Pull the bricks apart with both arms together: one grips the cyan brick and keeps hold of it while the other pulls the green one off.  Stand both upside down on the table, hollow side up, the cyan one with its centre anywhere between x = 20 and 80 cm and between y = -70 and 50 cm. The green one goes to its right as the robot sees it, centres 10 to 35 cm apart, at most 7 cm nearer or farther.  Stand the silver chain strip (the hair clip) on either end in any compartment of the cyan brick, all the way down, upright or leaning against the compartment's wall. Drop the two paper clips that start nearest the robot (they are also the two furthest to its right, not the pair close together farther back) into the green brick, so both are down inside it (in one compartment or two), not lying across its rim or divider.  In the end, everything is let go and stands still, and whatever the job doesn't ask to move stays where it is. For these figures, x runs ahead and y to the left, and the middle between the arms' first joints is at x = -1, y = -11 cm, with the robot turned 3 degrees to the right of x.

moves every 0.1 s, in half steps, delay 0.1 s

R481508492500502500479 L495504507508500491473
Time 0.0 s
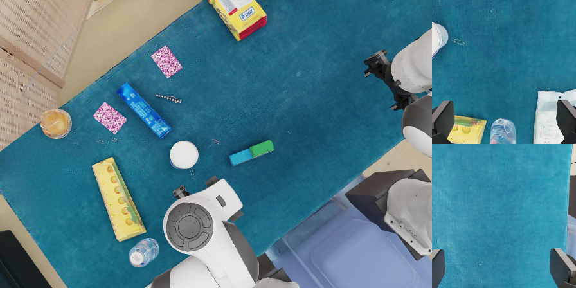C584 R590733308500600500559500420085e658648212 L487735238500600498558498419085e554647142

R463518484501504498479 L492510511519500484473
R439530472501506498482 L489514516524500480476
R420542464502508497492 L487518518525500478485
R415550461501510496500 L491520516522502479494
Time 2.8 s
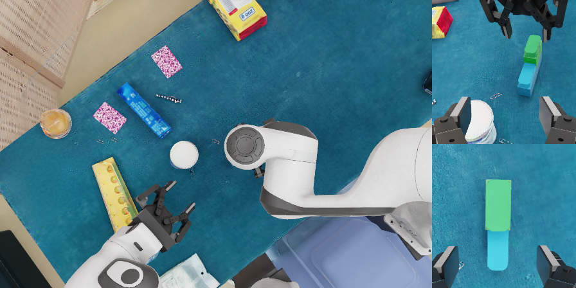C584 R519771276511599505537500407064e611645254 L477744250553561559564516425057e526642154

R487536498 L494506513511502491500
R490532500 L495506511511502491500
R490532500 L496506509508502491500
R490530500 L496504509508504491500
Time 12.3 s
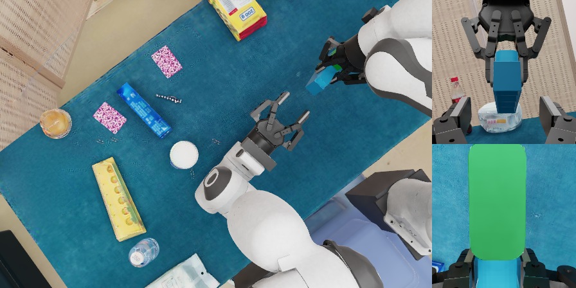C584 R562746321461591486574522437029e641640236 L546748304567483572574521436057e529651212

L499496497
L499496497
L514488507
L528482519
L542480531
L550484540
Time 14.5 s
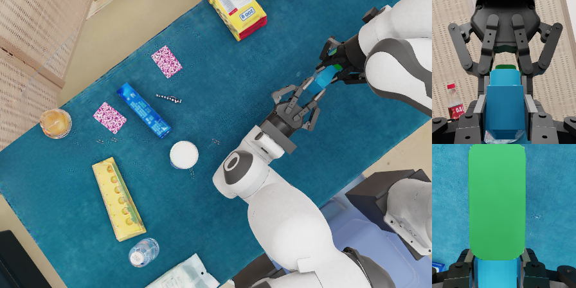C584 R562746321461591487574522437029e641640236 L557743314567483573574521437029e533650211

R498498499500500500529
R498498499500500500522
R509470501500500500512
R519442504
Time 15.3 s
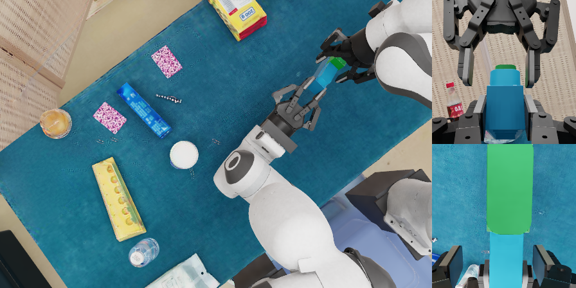C584 R563738323458590488574525437058e643640233 L558743314567483573574520436029e533650211

R547442516509488516500
R545456519512480525500
R543466522515476535500 L490500508494500488490
R540472523516474540500 L484498516486502475490
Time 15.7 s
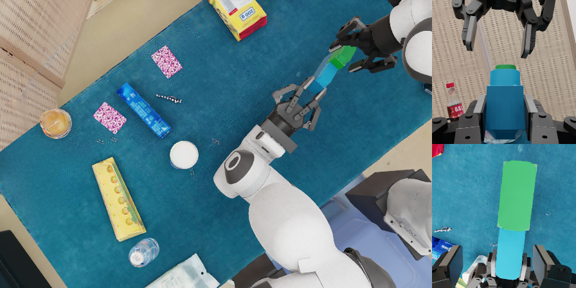C584 R568730327450586491574537444058e648641229 L557743314567483573575520436029e533650211

R535476520518474541500 L477498523479502464490
R529478515519474543500 L475498529478504458490
R521482512521476544500 L474502531478504455490
R515486513524478543500 L476508532478504455490
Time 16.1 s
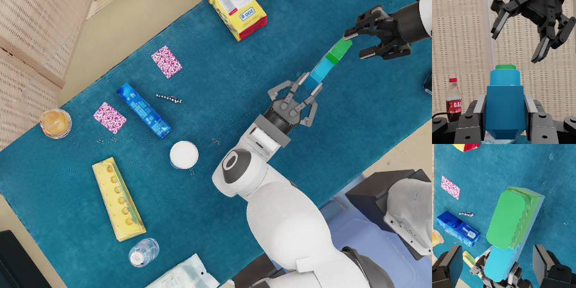C584 R574727333434575493570557457058e651641231 L554741317564481575576501435029e532651211

R510492514525480544500 L477510533476504454490
R504498515526482543500 L478510531477504452490
R499506519526484543500 L478508531477504452490
R495510521529484542500 L478508531477504452490
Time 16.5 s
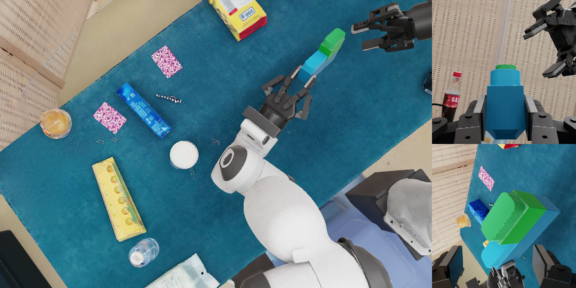C584 R576726337419558496557577472058e655642234 L550741321559477577573476437029e531652214

R491514523529486542500 L476508532477504452490
R490518525530488541500 L476506532479506454490
R489520526532490542500 L476506532479506454490
R486522527532492542500 L476506532479504454490
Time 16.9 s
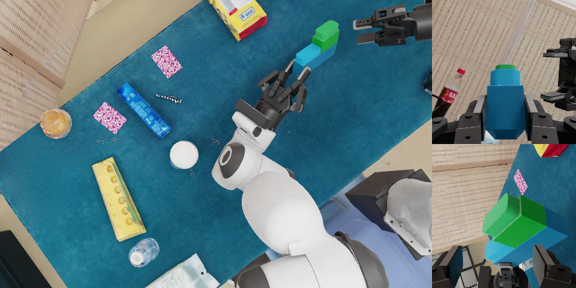C584 R576728341408539500539591488058e654641241 L547741325554474580565452441029e531654216

R484524530533494540500 L476508532477504452490
R483526532533496540500 L476508532477504452490
R480528535536496540500 L476510532476504454490
R481530538536496540500 L474512533475504456490
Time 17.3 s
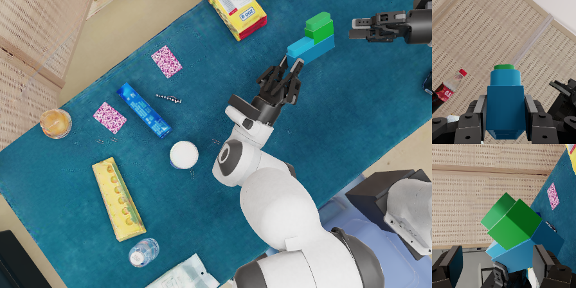C584 R574731344402517505518598504058e647641252 L543740329549472583550432447029e529655218

R480532542536496540500 L476512534475504456490
R479536544537496538500 L476512534475504456490
R480538542534496536500 L483514527481502467490
R485538539530494531500 L491514520488502482490
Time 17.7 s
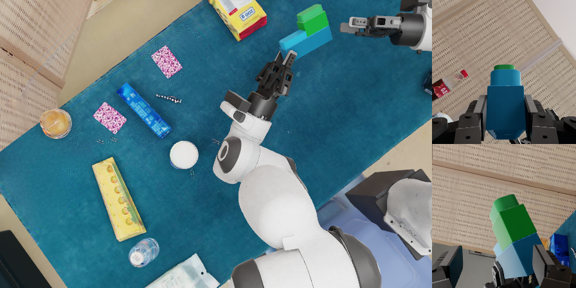C584 R571734348400495507496597522058e632644267 L539739333544472585533417456029e529655218

R489532534525494527500 L496516512494502491490
R493522524516494519500 L499516509
R495514521515494517500 L499516509
R495504518513494519500 L499516509
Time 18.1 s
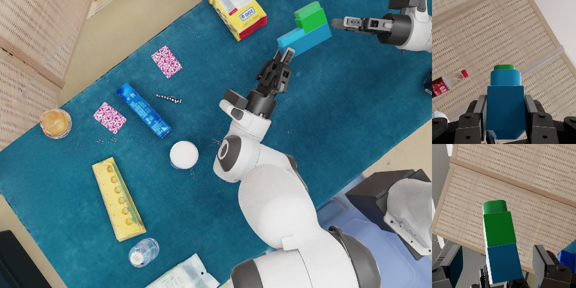C584 R569739351402483506486593533058e620652282 L538739334543472586528414458029e528655218

R495500518514494522500 L500514507
R495504518516494523500 L499510504
R496506517512494521500 L501504503
R498506513509494516500
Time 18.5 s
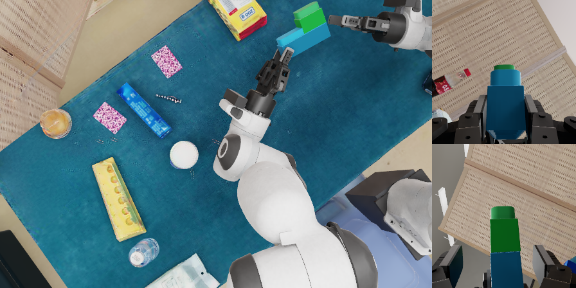C584 R568740353403475505478589540058e617657288 L538741335543473586527413459029e528656220

R502502508505494511500
R501494506504494508500 L499496497
R502488504503494507500 L499496497
R502486504502494508500 L499498497
